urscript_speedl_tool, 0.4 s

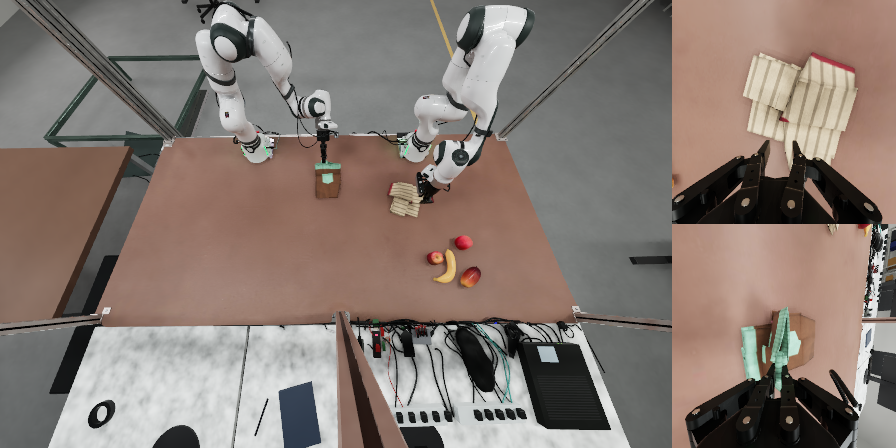R -72 953 769, 0 76 -64, 2 -64 -76, 12. L 493 959 510, 0 100 1, 3 -1 100, 39. Camera 1040, 0 94 35, 100 0 0

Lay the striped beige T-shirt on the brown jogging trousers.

speedl(in_tool([0.003, -0.015, -0.011, -0.31, 0.01, 0.01]), a=5) # right
rq_move(255) # right
speedl(in_tool([0.000, 0.000, 0.000, 0.00, 0.00, 0.00]), a=5) # left
rq_move(147) # left
